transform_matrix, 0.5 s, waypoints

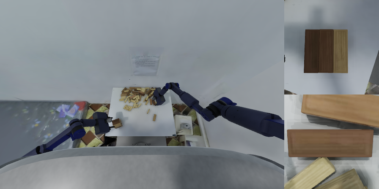R 483 -144 36, -6 25 -97, 97 24 0, 81. L 240 236 172, 17 -47 -87, -94 -34 0, 68. Base. Head 0 63. Camera 94 -1 964, 45 -1 -89, -1 -100 1
right matrix: -0.227 0.972 -0.063 0.483 0.938 0.235 0.253 -0.144 0.261 -0.002 -0.965 0.036; gripper: 0.081
left matrix: 0.300 -0.939 0.169 0.240 -0.814 -0.345 -0.468 0.236 0.497 0.003 -0.868 0.172; gripper: 0.068
base: 0.000 0.000 0.000
head: -0.001 1.098

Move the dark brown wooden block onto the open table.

right matrix: -0.226 0.972 -0.065 0.486 0.939 0.235 0.252 -0.145 0.261 -0.003 -0.965 0.016; gripper: 0.055
left matrix: 0.301 -0.939 0.169 0.240 -0.814 -0.345 -0.468 0.236 0.497 0.003 -0.867 0.172; gripper: 0.067
head: 0.000 1.095
